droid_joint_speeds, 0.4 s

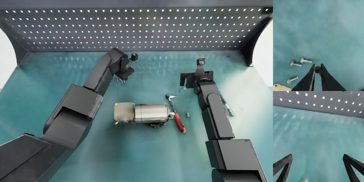R joints -6 8 1 -87 0 -1 35, 610 -265 75, 85 -9 -52, -2 -99 14, 99. L joints 32 -4 -24 65 17 -22 -86, 607 85 48, 10 -9 -99, -67 -74 0, 11. Torso joints 12. Base. Camera 217 26 578, 51 0 -86, -1 -100 0

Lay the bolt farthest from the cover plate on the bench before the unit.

[0.00, 0.00, 0.00, 0.00, 0.00, 0.00, 0.00, 0.00, 0.47, -0.86, -1.37, 1.08, 1.28, 1.29, -0.11, 1.00, 0.000, 0.000, -0.001, 0.002]
